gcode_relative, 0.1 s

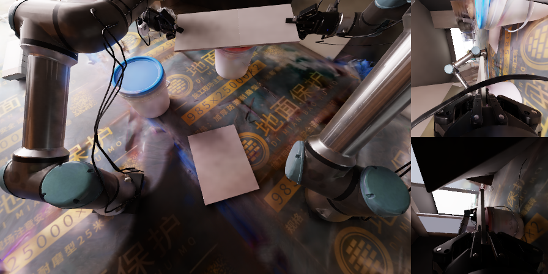R 658 -282 237, 25 96 -11, 8 -13 -99, 12. L 657 169 205, -49 -87 -7, 13 1 -99, 12. Camera -64 32 651, 43 3 -90, 2 -100 -2

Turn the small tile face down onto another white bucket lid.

T1 G91 G1 X0.9 Y-1.4 Z-3.0 A0.2 B0.5 C0.0 S0.0
T2 G91 G1 X0.5 Y-1.7 Z-0.3 A0.2 B0.4 C0.1 S0.0
